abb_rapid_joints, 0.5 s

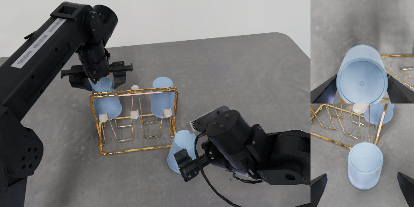R joints 51 62 39 -24 20 20, 243 -109 134, 65 27 -71, 38 -93 0, 90. L joints -26 129 135 -78 -7 -24, 453 99 160, 28 -1 -96, -3 -100 0, 61. Camera -42 35 623, 66 -11 -74, -16 -99 0
T_ROB_R: MoveAbsJ [50.5,61.7,39.4,-24.0,19.8,19.9], vmax, fine, tool0;
T_ROB_R: g_MoveTo 89.9;
T_ROB_L: MoveAbsJ [-26.1,129.5,134.6,-78.4,-7.4,-23.7], vmax, fine, tool0;
T_ROB_L: g_MoveTo 60.8;

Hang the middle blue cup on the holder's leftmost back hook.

T_ROB_R: MoveAbsJ [50.7,61.9,39.4,-23.8,21.0,20.4], vmax, fine, tool0;
T_ROB_R: g_MoveTo 90.4;
T_ROB_L: MoveAbsJ [-26.0,130.6,132.7,-76.8,-6.8,-23.7], vmax, fine, tool0;
T_ROB_L: g_MoveTo 45.5;
